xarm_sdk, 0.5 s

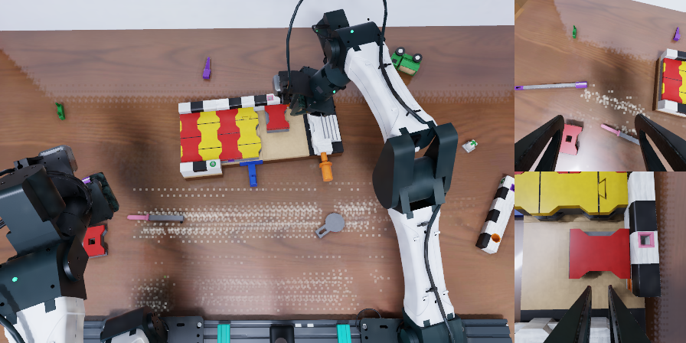R 477 -38 72, -4 50 -86, 99 10 1, 16. L 247 344 212, 67 26 -70, 36 -93 -1, 67. Camera 54 30 794, 35 2 -93, 0 -100 -2
right.set_servo_cartesian([477.4, -37.5, 72.4, 179.4, -30.2, 96.1])
right.set_gripper_position(152)
left.set_servo_cartesian([247.2, 343.8, 212.5, -179.0, -45.7, 20.1])
left.set_gripper_position(630)

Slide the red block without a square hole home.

right.set_servo_cartesian([476.6, -38.0, 68.5, 180.4, -30.3, 95.5])
right.set_gripper_position(142)
left.set_servo_cartesian([244.0, 337.0, 212.2, -179.0, -46.7, 18.6])
left.set_gripper_position(636)
